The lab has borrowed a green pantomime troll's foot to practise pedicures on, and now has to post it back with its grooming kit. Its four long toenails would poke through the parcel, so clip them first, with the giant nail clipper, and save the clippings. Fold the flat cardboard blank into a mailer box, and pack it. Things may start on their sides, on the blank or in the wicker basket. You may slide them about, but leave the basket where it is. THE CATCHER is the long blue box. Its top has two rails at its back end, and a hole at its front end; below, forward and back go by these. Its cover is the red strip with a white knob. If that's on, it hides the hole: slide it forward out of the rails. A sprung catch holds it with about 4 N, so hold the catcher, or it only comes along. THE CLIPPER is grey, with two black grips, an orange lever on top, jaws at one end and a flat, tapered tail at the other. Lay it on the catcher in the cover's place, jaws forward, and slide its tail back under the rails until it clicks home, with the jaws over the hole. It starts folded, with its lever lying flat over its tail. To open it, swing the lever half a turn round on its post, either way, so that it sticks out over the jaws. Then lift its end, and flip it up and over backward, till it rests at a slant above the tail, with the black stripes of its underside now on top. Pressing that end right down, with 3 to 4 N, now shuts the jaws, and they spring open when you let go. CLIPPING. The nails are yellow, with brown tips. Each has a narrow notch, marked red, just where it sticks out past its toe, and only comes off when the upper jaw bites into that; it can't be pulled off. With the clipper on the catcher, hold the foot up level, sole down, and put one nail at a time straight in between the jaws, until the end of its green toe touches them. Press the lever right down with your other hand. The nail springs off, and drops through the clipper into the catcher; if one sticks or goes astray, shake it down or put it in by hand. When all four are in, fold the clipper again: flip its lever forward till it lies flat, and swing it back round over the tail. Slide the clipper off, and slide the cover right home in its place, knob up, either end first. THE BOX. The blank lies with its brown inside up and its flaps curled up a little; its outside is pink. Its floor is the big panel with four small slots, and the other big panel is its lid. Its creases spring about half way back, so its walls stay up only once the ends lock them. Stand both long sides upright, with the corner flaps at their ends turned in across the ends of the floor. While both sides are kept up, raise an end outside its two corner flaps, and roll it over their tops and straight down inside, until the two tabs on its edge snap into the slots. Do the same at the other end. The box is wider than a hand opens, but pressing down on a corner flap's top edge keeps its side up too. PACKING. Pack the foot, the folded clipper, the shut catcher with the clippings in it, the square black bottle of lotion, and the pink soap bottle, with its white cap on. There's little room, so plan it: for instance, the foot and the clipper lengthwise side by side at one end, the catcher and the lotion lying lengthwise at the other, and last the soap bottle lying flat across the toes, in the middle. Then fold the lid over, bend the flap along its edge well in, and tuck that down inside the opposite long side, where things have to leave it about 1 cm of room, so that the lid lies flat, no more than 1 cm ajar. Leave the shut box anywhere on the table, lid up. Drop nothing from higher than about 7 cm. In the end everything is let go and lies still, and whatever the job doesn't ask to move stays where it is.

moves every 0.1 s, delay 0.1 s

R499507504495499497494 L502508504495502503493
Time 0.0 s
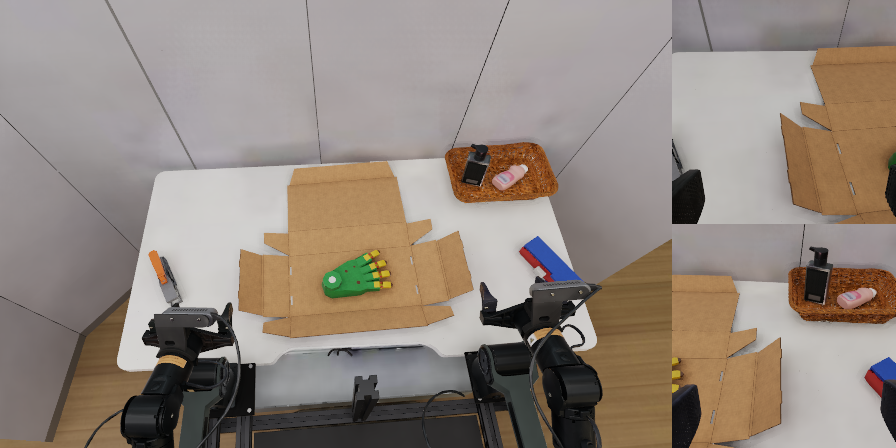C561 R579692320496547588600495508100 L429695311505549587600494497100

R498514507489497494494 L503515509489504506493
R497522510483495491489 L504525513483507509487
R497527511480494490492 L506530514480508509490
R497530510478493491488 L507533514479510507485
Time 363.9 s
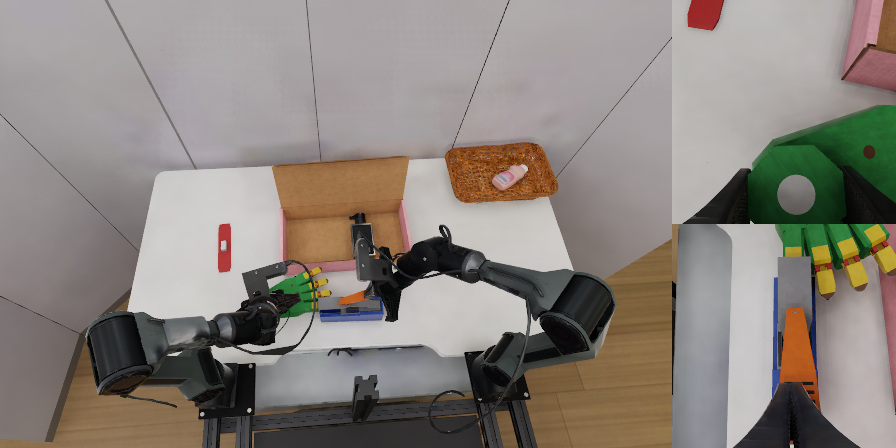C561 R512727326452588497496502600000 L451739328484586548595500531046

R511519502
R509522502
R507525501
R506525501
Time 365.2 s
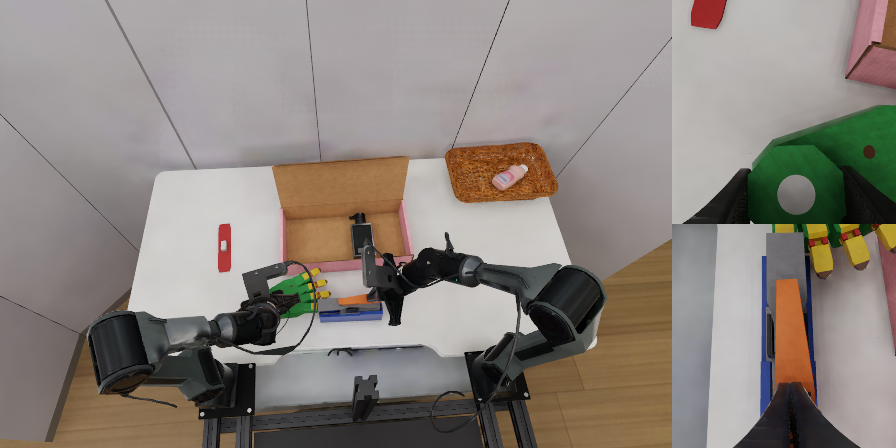C561 R513736327448585499497499600000 L450739327483587547595502532046

R505488498498499496500
R503478498499498497500
R497469499 L492500500
R491465500 L483500500
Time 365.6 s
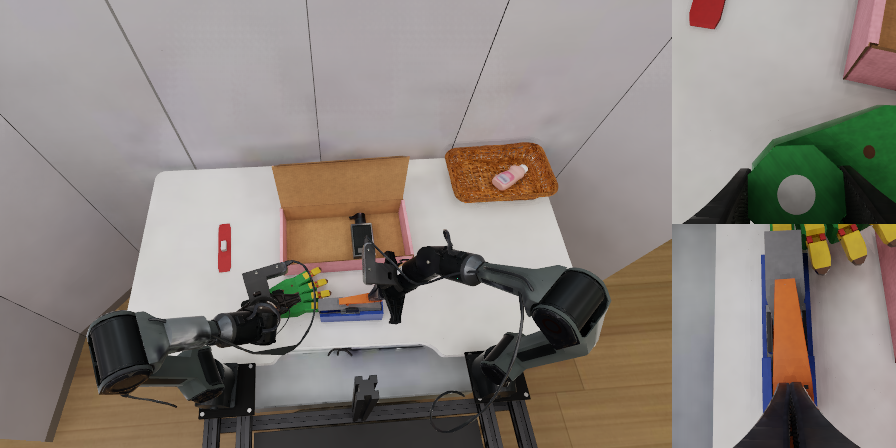C561 R514733327450587499499500600000 L451739328484587547595500532046

R489470500 L473502500
R490476499 L465503499500502503490
R495485499 L472504496499510504490
R499491499 L482504493499518505490
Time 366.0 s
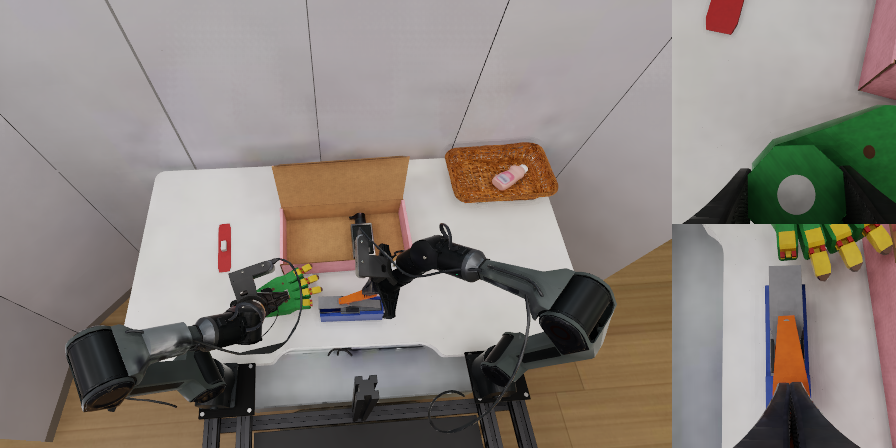C561 R510724327451587498499501600000 L444738328486587548594496534046

R501494500 L496504493499518504490
R501495500 L506504493499515504490
R501495500 L511504495499508503490
R501495500 L512504496499505503490
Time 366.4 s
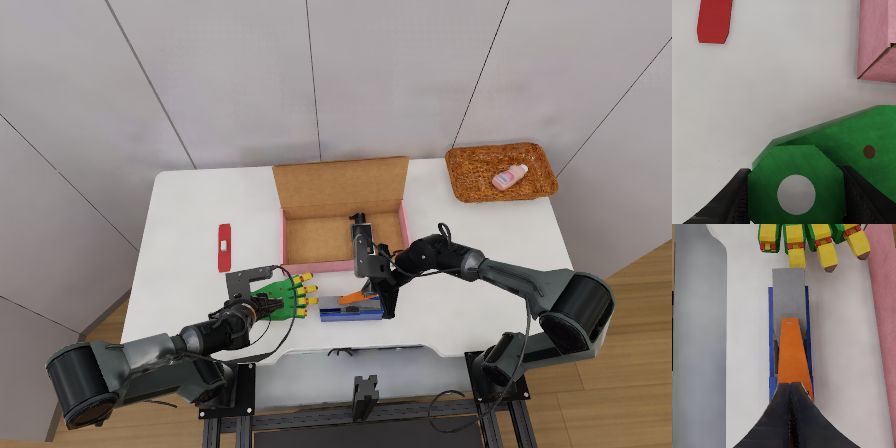C561 R510724327451587498498502600000 L443738327492586550598498519046

R501495500 L511503498499503502490
R501494500 L507502499500502502490
R501495500 L506502499
R500496500 L507502499500501503490
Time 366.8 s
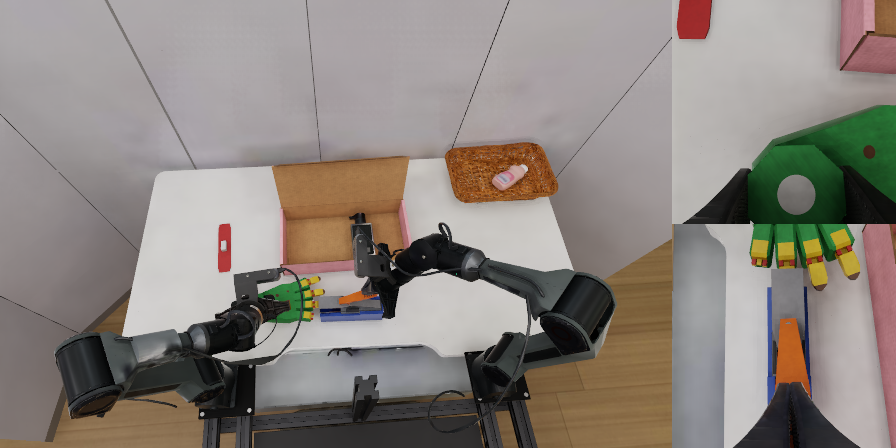C561 R510723327451587498498501600000 L447739326494587550599498516046

R500497500 L507502500500501503490
R500497501 L504502500500501503490
R500497501 L502502500500501503490
R500498501 L503502500500501504490
